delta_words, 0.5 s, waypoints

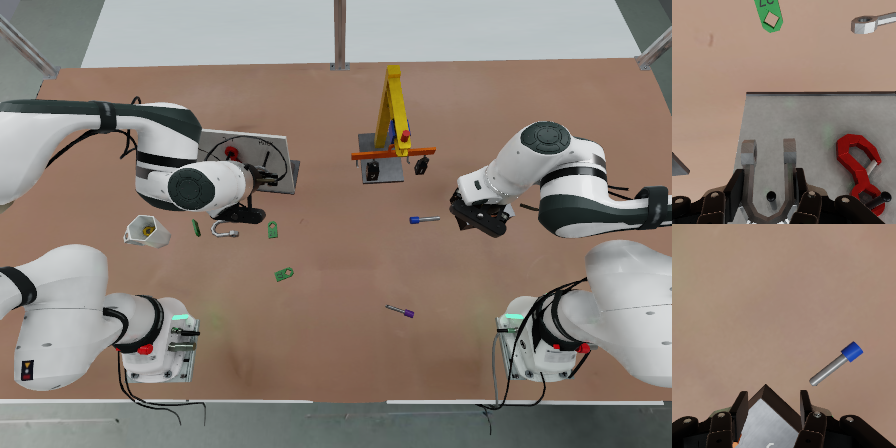R 348 778 311, -1 100 -1, -83 0 56, 48. L -213 735 420, 6 84 54, -99 0 11, 47. Camera 935, -1 93 36, 100 1 0

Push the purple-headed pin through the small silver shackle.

R left 106 down 13 near 109 cw 40 tipright 1 open 1 L down 1 away 1 tipaway 0 close 39
